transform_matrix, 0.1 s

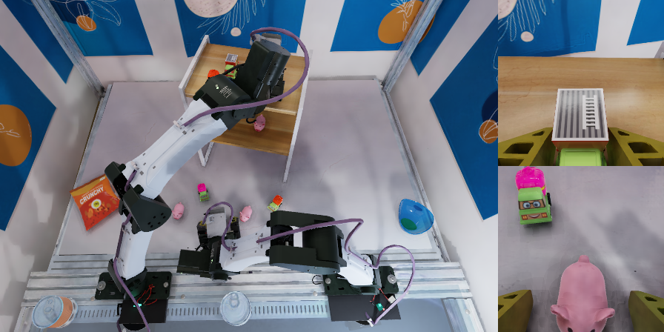R 176 85 17, 86 7 -50, 9 -100 2, 64. L 425 -59 371, 87 -20 -44, -22 -97 0, 31. Camera -110 -11 850, 50 0 -87, -2 -100 -1
right matrix: 0.495 0.087 0.864 0.176 0.059 -0.996 0.067 0.085 0.867 0.018 -0.498 0.017; gripper: 0.064
left matrix: 0.429 -0.224 0.875 0.425 -0.096 -0.975 -0.203 -0.059 0.898 0.003 -0.440 0.371; gripper: 0.031

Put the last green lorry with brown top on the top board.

left matrix: 0.437 -0.222 0.872 0.425 -0.105 -0.975 -0.195 -0.058 0.893 -0.006 -0.449 0.366; gripper: 0.026
